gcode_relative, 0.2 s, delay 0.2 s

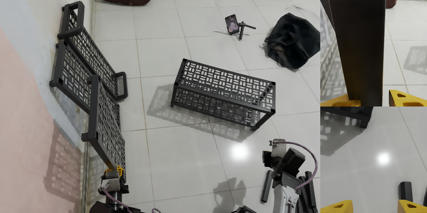R 268 -380 210, 67 -34 -67, -20 -94 27, 34. L 192 332 306, 99 6 -12, 6 -100 5, 18. Camera -13 204 1100, 52 -6 -85, -4 -100 5

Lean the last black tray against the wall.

T1 G91 G1 X0.5 Y0.3 Z0.3 A0.0 B-0.2 C0.0 S35.0
T2 G91 G1 X0.5 Y11.7 Z-13.0 A-2.3 B0.0 C0.3 S0.0
